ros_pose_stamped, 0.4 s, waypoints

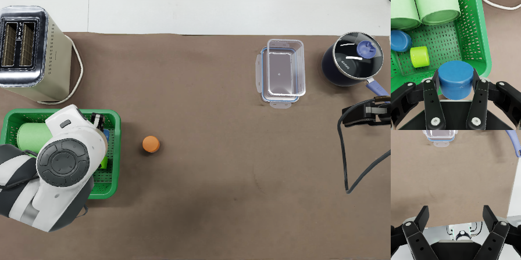R 536 -340 399, 2 -10 -99, -5 -99 10, 87. L 538 262 165, 23 21 -95, 96 -22 19, 51. Camera 446 7 862, 16 -2 -99, 0 -100 2
right_pose: {position: {x: 0.5363, y: -0.3398, z: 0.3991}, orientation: {x: 0.998, y: -0.026, z: 0.009, w: 0.050}}
right_gripper: {position: 0.0871}
left_pose: {position: {x: 0.5381, y: 0.2616, z: 0.1649}, orientation: {x: -0.765, y: -0.624, z: -0.160, w: 0.008}}
left_gripper: {position: 0.0513}

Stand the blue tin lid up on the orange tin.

left_pose: {position: {x: 0.5361, y: 0.1821, z: 0.1715}, orientation: {x: -0.771, y: -0.513, z: -0.356, w: 0.127}}
left_gripper: {position: 0.0109}
